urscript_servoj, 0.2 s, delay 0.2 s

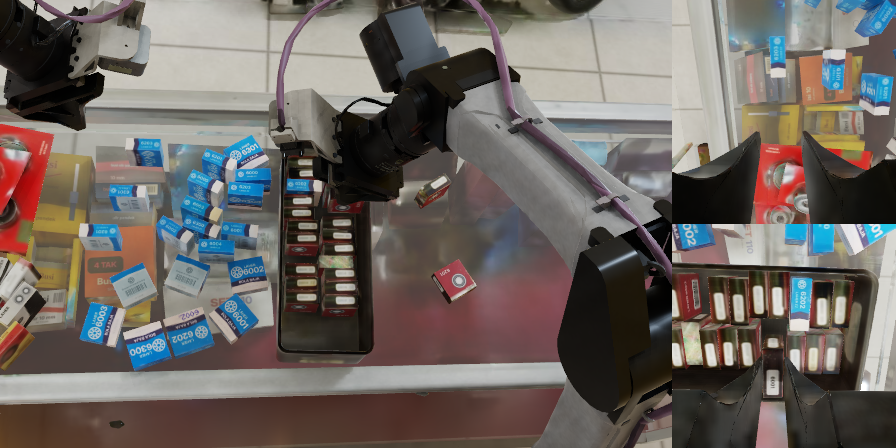R joints 22 109 85 -53 -29 -62, 342 -113 79, -1 52 -85, 100 -3 -3, 15. L joints -11 124 117 -78 33 79, 414 167 129, -3 -55 -83, -100 3 1, 30. Camera -4 12 853, 36 -14 -92, -5 -99 13
servoj([0.3836, 1.9092, 1.4805, -0.9222, -0.5036, -1.0882]) # right
rq_move(212) # right
servoj([-0.1867, 2.1641, 2.0466, -1.3619, 0.5785, 1.3846]) # left
rq_move(168) # left

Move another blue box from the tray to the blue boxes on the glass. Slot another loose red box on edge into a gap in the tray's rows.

servoj([0.3903, 1.9116, 1.4274, -0.8600, -0.5043, -1.0800]) # right
rq_move(175) # right
rq_move(167) # left
